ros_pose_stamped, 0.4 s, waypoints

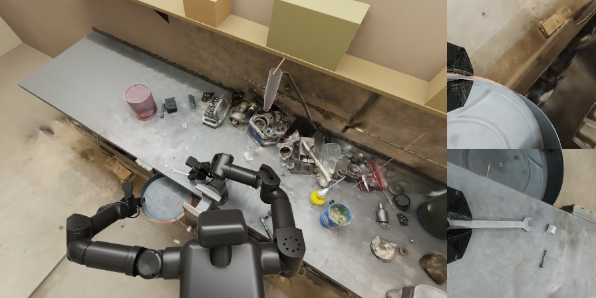R 504 182 13, 23 59 -78, 93 -36 1, 12. L 392 497 -81, 43 8 -90, 18 -98 0, 4. Camera -48 -15 1302, 49 -1 -87, -4 -100 -1
right_pose: {position: {x: 0.5042, y: 0.1818, z: 0.0134}, orientation: {x: -0.777, y: -0.534, z: -0.277, w: 0.186}}
right_gripper: {position: 0.0122}
left_pose: {position: {x: 0.3920, y: 0.4968, z: -0.0813}, orientation: {x: -0.970, y: -0.087, z: -0.225, w: 0.020}}
left_gripper: {position: 0.0042}

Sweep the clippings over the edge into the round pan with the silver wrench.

right_pose: {position: {x: 0.5047, y: 0.1810, z: 0.0137}, orientation: {x: -0.777, y: -0.534, z: -0.277, w: 0.186}}
right_gripper: {position: 0.0248}
left_pose: {position: {x: 0.3920, y: 0.4967, z: -0.0813}, orientation: {x: -0.970, y: -0.087, z: -0.225, w: 0.019}}
left_gripper: {position: 0.0000}
